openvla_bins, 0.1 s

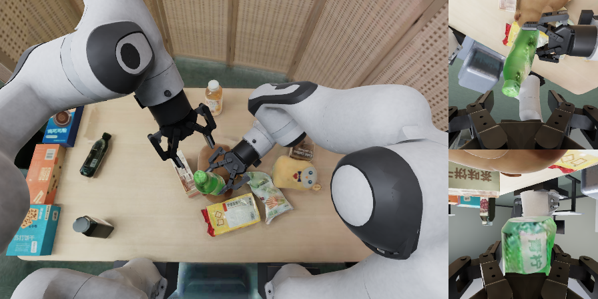R -32 100 734, -74 67 -5, 66 71 -26, 58. L -65 9 551, 32 74 60, 81 -54 23, 72. Camera 900, 1 -36 -93

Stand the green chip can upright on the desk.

128 128 128 128 128 128 53 128 128 128 128 128 128 216
